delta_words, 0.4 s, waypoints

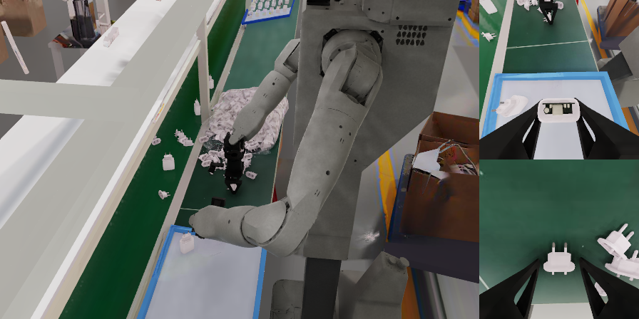R -20 1317 1732, 1 100 0, 12 0 99, 67. L -73 1213 1342, 16 75 65, 97 1 -25, 49. Base. Head 0 60. Camera 1328, 0 56 83, 100 0 0

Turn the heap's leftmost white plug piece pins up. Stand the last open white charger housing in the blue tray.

R left 4 up 2 near 1 tipnear 1 tipright 5 open 1 L right 29 down 37 near 5 cw 1 tipright 1 close 15
